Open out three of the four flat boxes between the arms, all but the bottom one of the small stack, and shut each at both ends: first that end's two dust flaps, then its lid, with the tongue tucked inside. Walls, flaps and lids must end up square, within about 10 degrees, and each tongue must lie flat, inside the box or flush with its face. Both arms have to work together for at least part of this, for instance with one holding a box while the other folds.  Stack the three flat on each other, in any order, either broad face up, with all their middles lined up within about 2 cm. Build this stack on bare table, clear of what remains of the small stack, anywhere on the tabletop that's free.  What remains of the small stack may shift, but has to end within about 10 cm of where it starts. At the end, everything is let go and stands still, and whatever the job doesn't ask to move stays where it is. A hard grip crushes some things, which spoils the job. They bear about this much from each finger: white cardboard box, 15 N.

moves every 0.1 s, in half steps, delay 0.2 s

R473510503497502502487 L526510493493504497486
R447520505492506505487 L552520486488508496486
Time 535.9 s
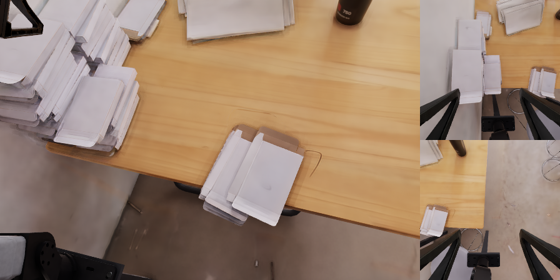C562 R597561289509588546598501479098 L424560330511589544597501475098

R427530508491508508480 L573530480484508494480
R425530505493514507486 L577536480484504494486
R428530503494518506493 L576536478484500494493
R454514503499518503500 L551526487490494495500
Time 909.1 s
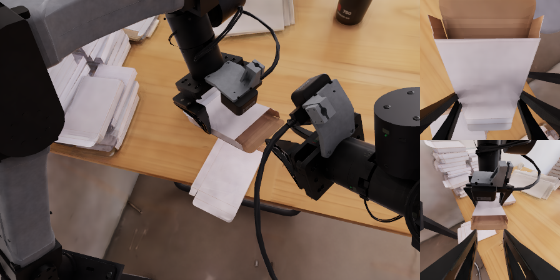C562 R515593305439547564573502568044 L496612324521593469426494433086

R488488519 L502490503
R491484515 L503494501
R493482511 L503496501
R494480509
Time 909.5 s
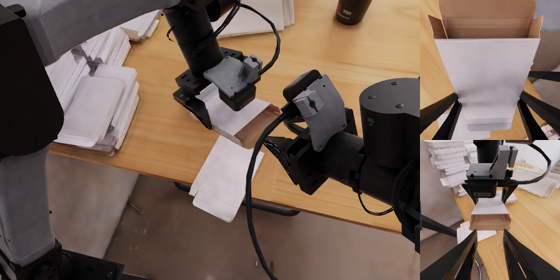C562 R514595306441551562573502568044 L497610325525592469424498435086

R494478509
R494480509
R495480510
R495484508
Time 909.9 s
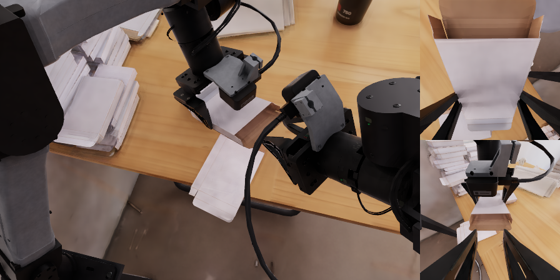C562 R513594306441551562573502568044 L497610325525592469424499435086

R498494504
hold
hold
hold
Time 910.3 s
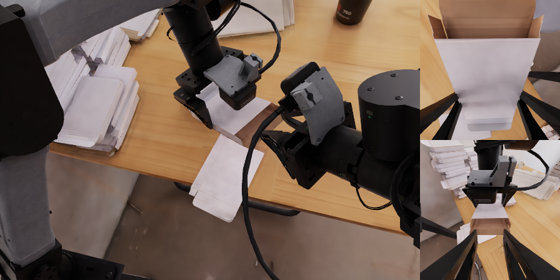C562 R513592307440550563573502568044 L498610325525592469424499435086

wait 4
R489500509497500492500
R480500520493500485500
R477506527496500490500
R481512526
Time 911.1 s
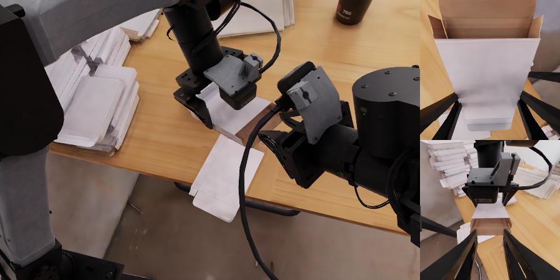C562 R512593308442553562573502568044 L497610325525592469425498434086

R492522514
R497520507
R505522497
R511534491
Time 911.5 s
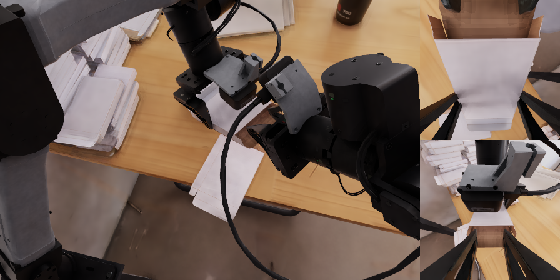C562 R509594312443555561573500568044 L497610325525592469425498434086

R515548483
R518550479494500494500
R519534478495500496500
R522520479
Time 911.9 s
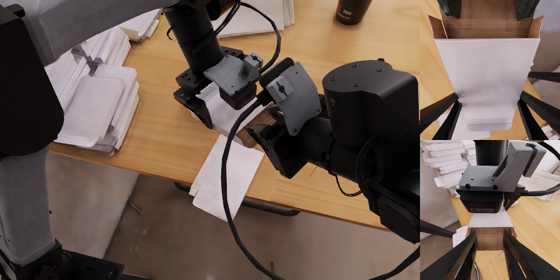C562 R509596312443553562573500568044 L497610325525592469425498434086

R516504485499500498540
R512490490499500498540
R508484495500500500533
R502474503503500501516
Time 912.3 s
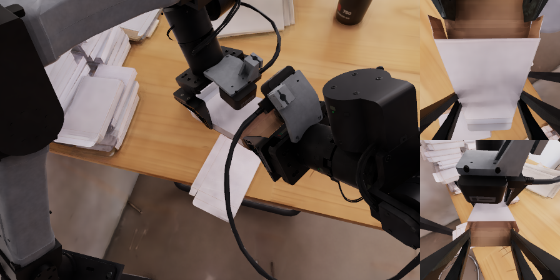C562 R510599310444556560573500568083 L497610325525592469425498434086

R496470509507500503507
R496478509507500503500
R496492509
R495500510
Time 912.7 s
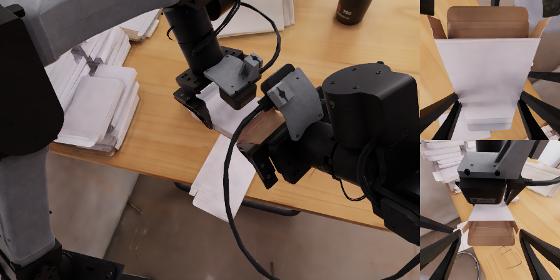C562 R510597310444557560573500568098 L497610325525592469425498434086

R493502511
R493506511503500501495
R491502513503500501495
R492498510
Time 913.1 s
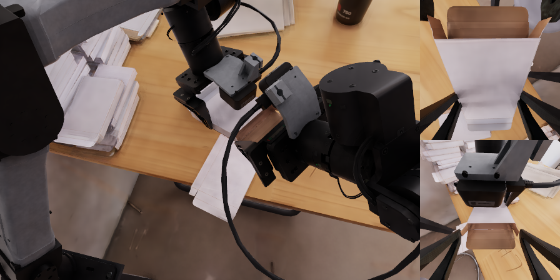C562 R509598311444557560573500568096 L497610325525592469425498434086

R495496508
R498494504
R499494506
R498494504
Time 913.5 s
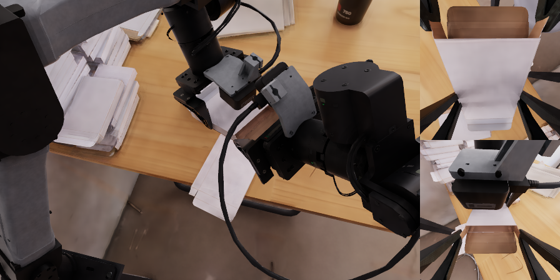C562 R508598312444557560573499568094 L497610325525592469425498434086

R498494504
R499498503
hold
hold
hold
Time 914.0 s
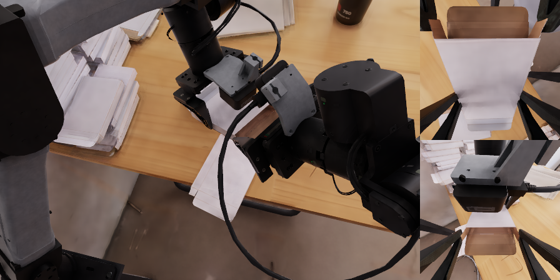C562 R508597312443555561573499568094 L497610325525592469425498434086

hold
R502502499500500500495
R502502499500500500495
R502502499500500500494
R502502499498500501494
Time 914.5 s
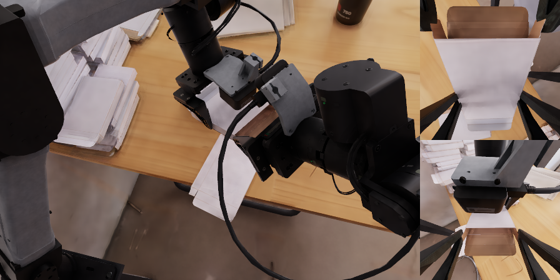C562 R508597313443555561573499568090 L497610325525592469425498434086

R502504499498500501494
R501502497498500501494
R502504499498500501494
R502504499498502501494
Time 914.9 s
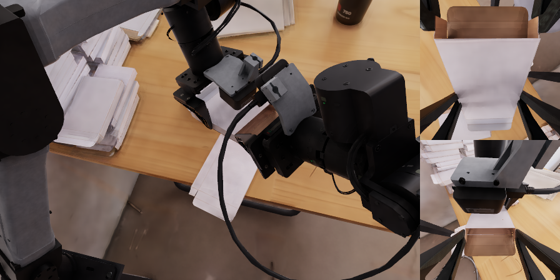C562 R508597313444555562573499568082 L497610325525592469425498434086

R502504499498500501494
R502504499497502499494
R502504499499500498494
R502504499499500498494
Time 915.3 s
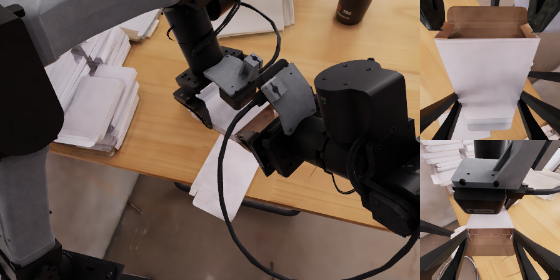C562 R508597313443555562573499568073 L497610325525592469425498434086

R502504499499500498494
R502504499497500499494
R502504499498500501495
hold
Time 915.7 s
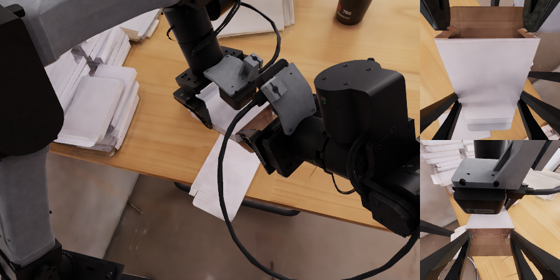C562 R508597313443555562573499568065 L497610325525592469425498434086

R501504497
R500504496
R498504497
R499504498
R501504497
R499504498
R499504498
hold
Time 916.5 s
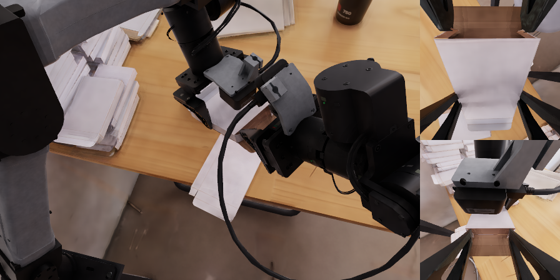C562 R508597313443555561573499568062 L497610325525592469425498434086

R498502501
R497502502
R496502505
R494502509
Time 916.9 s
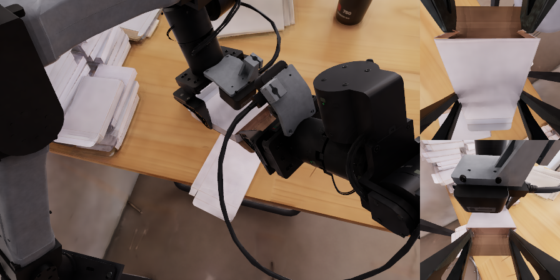C562 R508598312443555561573499569062 L497610325525592469425498434086

R492502510
R495500510
R495494510
R495492508
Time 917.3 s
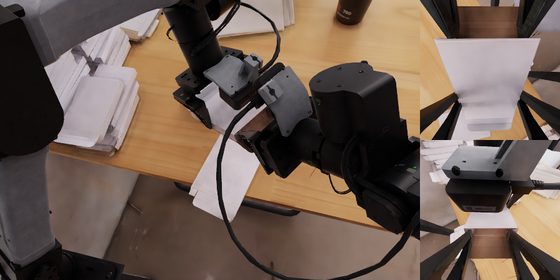C562 R507600313443556560573499569062 L497610325524592470425498434086

R495490508
R495490508
R495490508
R501486502
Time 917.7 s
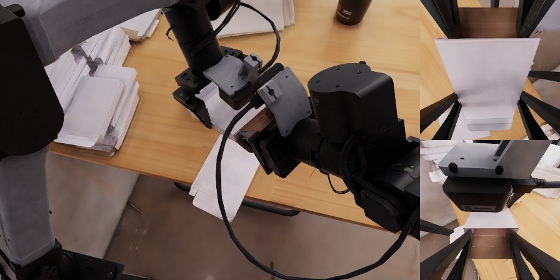C562 R507600313443556560573500569062 L497610326524592470425498434086

R507482496
R522470479503502501537
R538456462504502500537
R540452458511502507518
R535460461516500514500
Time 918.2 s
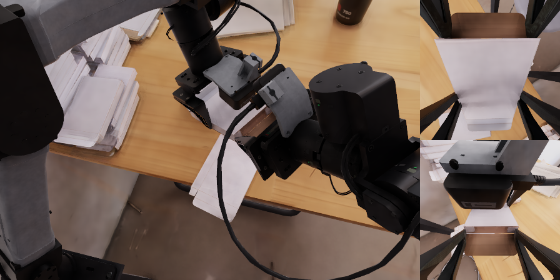C562 R508599312444557560573500569089 L497610325525592469425498434086

R534478467515500516500 L495502503487460517500
R534486467513500518500 L495502503475418532500
R523488473510500512500 L497502502466386543500
R514490484504500507500 L497502502460368549500
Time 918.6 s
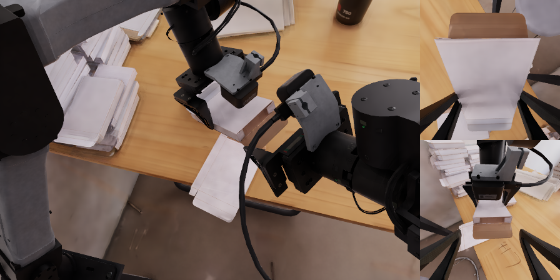C562 R513593306440548564573499568098 L498610325526591468430495428086

R509492492 L497502502457360551500
R507494493 L497502502456356554500
R508494495 L497502502454354555500
R508494495 L497502502454354555500
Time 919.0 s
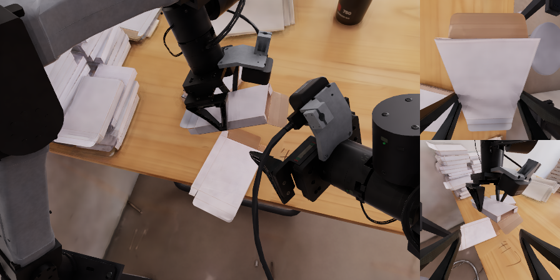C562 R514593304439544565573500568098 L496610325525591466487468406086

R508496495 L497502502454352555500
R504498495 L498504504454352555500
L498504504454352555500
L498504504454354555500
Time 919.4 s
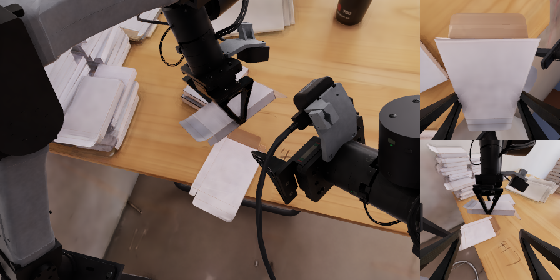C562 R515592304438543566573500568098 L495610323526589464565456438086

R494512506500500500500 L498504504454354555500
R488522515501500502500 L496504505454354555500
R481532522502500503500 L495504503455352557500
R479544523 L495506503455352557500
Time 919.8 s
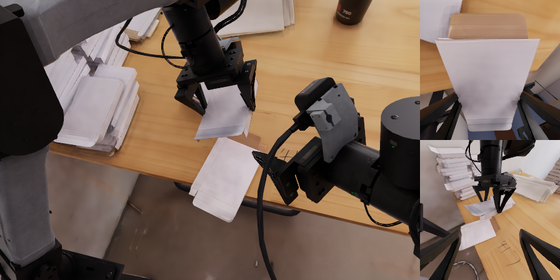C562 R515591304438542567573500568098 L496609322529588463595468497086

R481546519496500500500 L495506503467392542500
R482536516 L493506504482434528500
R484532512 L493506504492466517500
R489524509 L495506503498482511500
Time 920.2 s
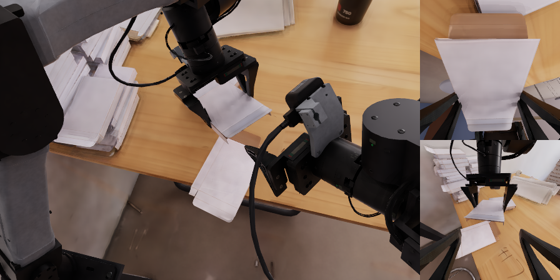C562 R512596308437539567574501568098 L497608321531588464582495558086

R488522507497500499500 L495506503500490507500
R486520509 L493506504502494506500
R485524510500500500500 L492504503
R485526510 L492504503
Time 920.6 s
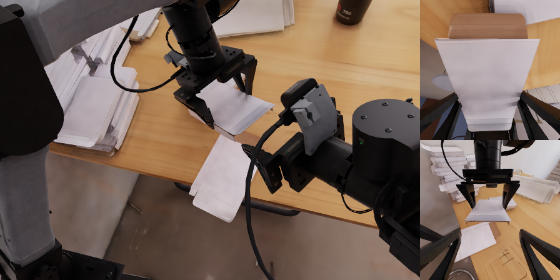C562 R511598310437539568574502567098 L497608321531588464575500566086

R485526507 L494504502
R488522503 L496504500
R489516502 L497502499
R491512501
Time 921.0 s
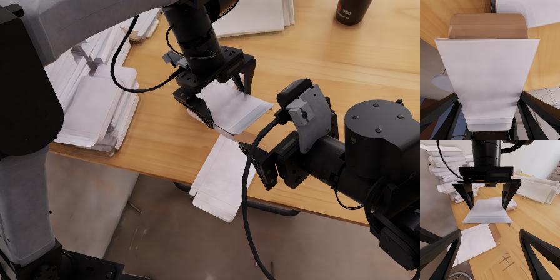C562 R510600312437538568574502567098 L496608321530589465574501567086

R491510501
R491510501
R491510501
R494508502
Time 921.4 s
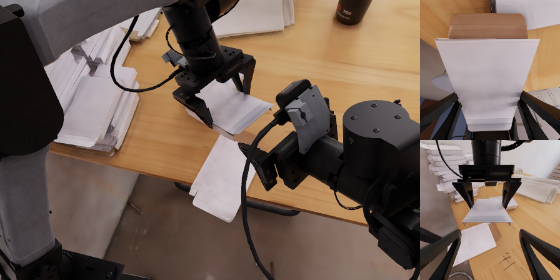C562 R510600312437539568574502568098 L496609322530589466574501567086

R497504502
hold
hold
hold
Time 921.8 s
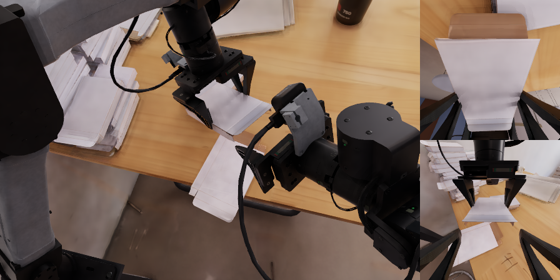C562 R509602311437539567573502568098 L496609321530589465574501567086

hold
R493500507
R489502509501500502500
R487502513
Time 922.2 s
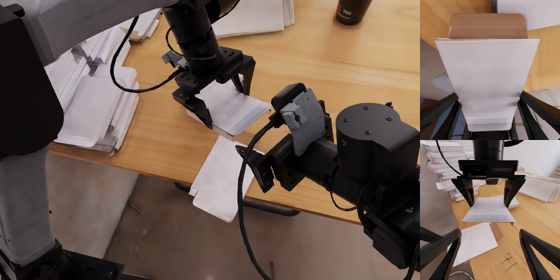C562 R509602312437539567574502568098 L496609321530589465574501567086

R486496516
R486492516
R486484519503500505495
R484482520503500505495
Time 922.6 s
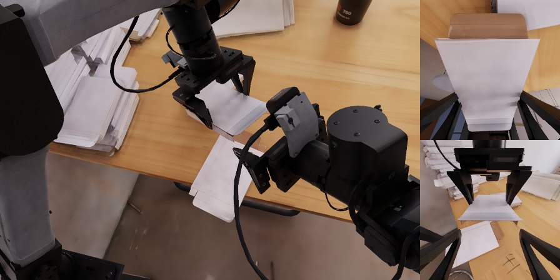C562 R508606312437541566573502568098 L496609321530589465574501567086

R487480517505500504500
R490480514505500504500
R493480511505500504500
R492480510
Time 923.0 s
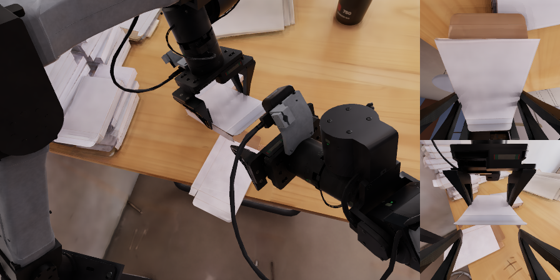C562 R507606313437541566574503568094 L496609321530589465574501567086

R492480510
R494480509
R495484508
R498492504
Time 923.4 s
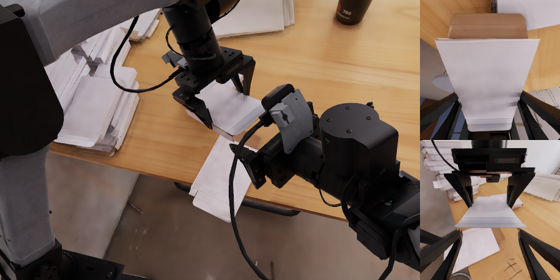C562 R506605314437540567573503568094 L496609321530589465574501567086

R499494503
hold
hold
hold
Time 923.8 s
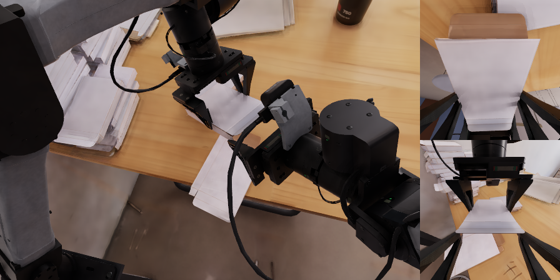C562 R506604315437538567573503568094 L496609321530589465574501567086

hold
R500500500500500500495
R500500500500500500495
R500500500500500500494
R500500500500500500494
R500500500500500500494
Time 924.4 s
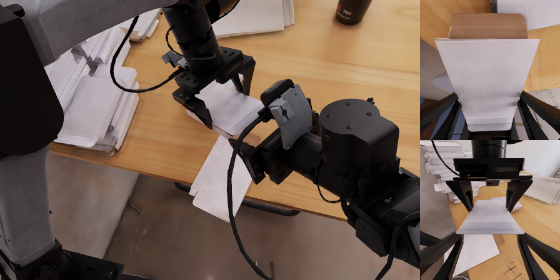C562 R506603315437538567573503568088 L496609321530589465574501567086

R500500500500500500494
R500500500500500500494
R500500500500500500494
R500500500500500500494
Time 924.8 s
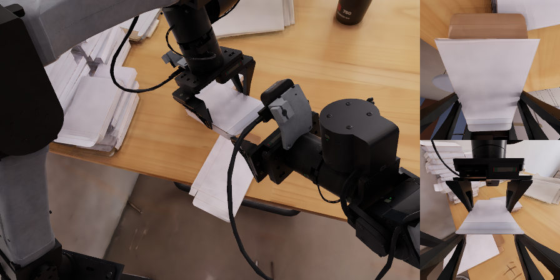C562 R506603315437538567574503568080 L496609321530589465574501567086

R500500500500500500494
R500500500500500500494
R500500500500500500494
R500500500500500500494
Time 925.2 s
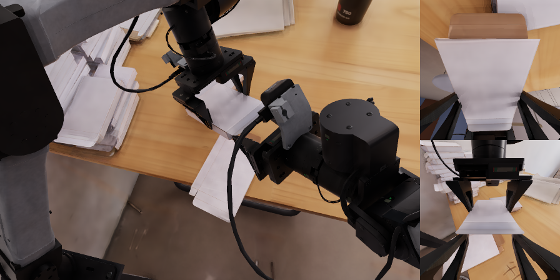C562 R506603315437538567574503568070 L496609321530589465574501567086

R500500500500500500494
R500500500500500500495
hold
hold
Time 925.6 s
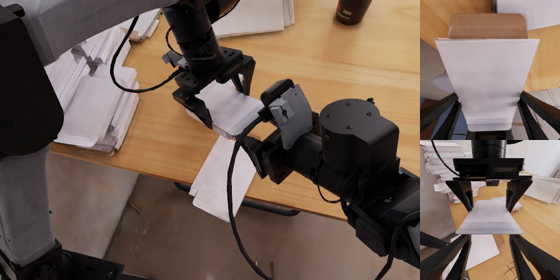C562 R506603315437538567574503568063 L496609321530589465574501567086

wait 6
R498500501
R498502501
R496502505
R494504506
R493506507
R493506507
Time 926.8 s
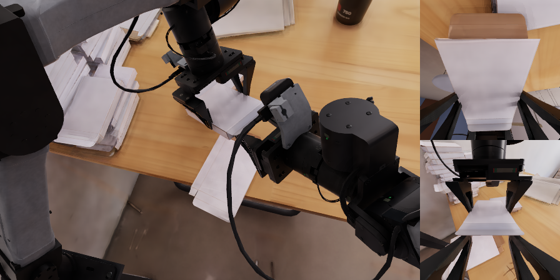C562 R506603315437538567574503568062 L496609321530589465574501567086

R493506507
R490506506
R492504505
R493504504
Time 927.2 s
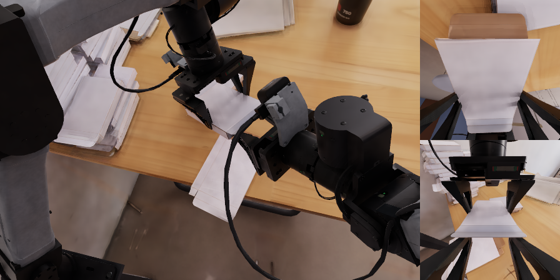C562 R505604316437539567574503568062 L496609322529589466575501567086

R495502503
R495502503
R503498493
R510494486 L503498498
R527484468500500500495 L503498498
R543474449500500500495 L503498498
R551454442500500496494
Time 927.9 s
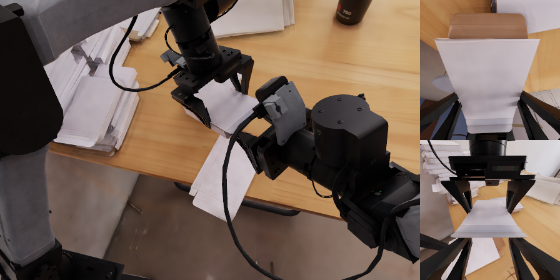C562 R505604316437539567574503568060 L496609322529589466574501567086

R549446443496498490494 L498502504
R542450457498498489494 L496504505
R539460490504498495494 L496504505514542489500
R536470515509496499494 L495504503529582475500
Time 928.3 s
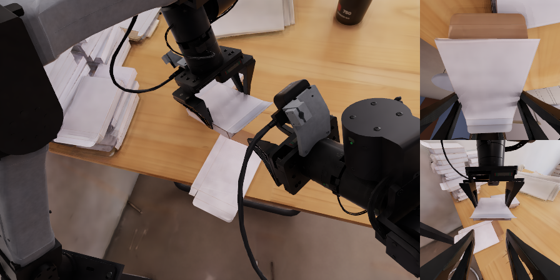C562 R511598308438544565574503567052 L496608321531588464574501567086

R548488531508496497494 L498504504539616461500
R555498534507494496494 L496504505545632455500
R552510541505490497494 L495504503547640454500
R547520544505488497494 L495504503548644453500
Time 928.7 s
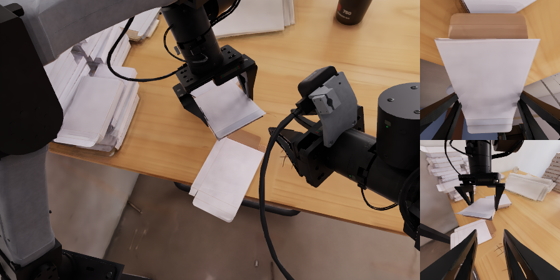C562 R518594311440543568576502565043 L496609322530588464592484537086

R532530546505488497494 L495504503549648450500
R520532542505488497494 L495504503547640454500
R508524528505488497494 L497504502537608465500
R501522523503490498494 L495504503524570478500
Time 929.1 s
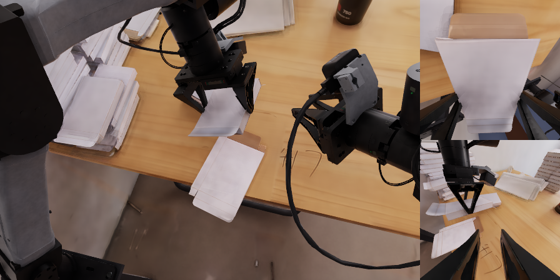C562 R527598320441543568576500565035 L495609323528589463586460468086

R493516523506492498500 L495504503514538489500
R494516525504494500500 L497504502508522495500
R496518519503494498500 L497504502504512500500
R498514515503494498500 L495504503503508501500
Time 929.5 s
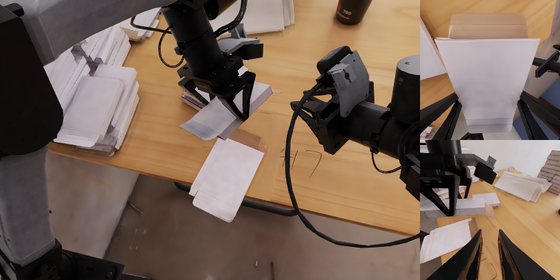C562 R526602325439542567574499567028 L495610323526589463564455437086

R497510514503496498500 L497504502503506501500
R495508510 L498502504
R493508511 L498502504
R493508511
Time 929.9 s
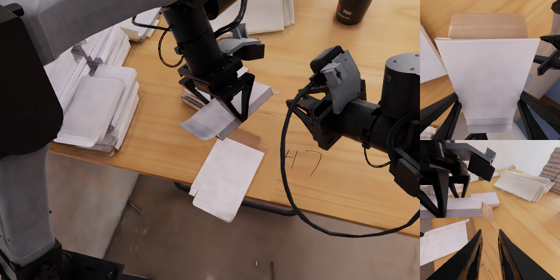C562 R525605328438542567573499568028 L495610324526590464560456434086

R496508509503496498500
R499506506
hold
hold
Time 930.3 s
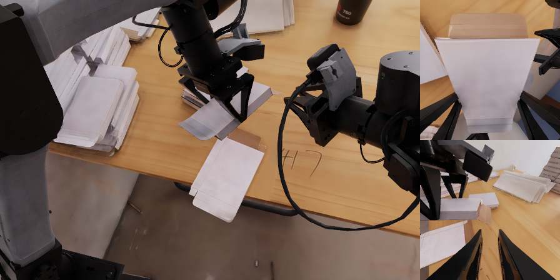C562 R525606330438541567573499568028 L495610324525590464560456433086

hold
hold
hold
hold
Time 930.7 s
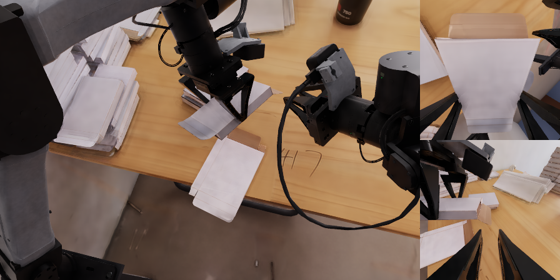C562 R525606330438541567573498568028 L495610324526590464560456433086

L502504499
L501504497
L500504500
L500504500
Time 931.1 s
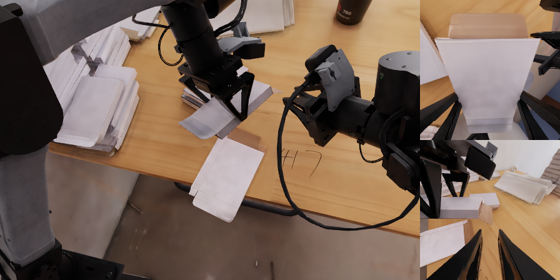C562 R524606330438541566572497570028 L495609324526590465560456433086

R500500500475518528500 L500504500
R499500498450534555500 L500504500
R502500499429548578500 L500504500
R502502499416556588500 L500504500
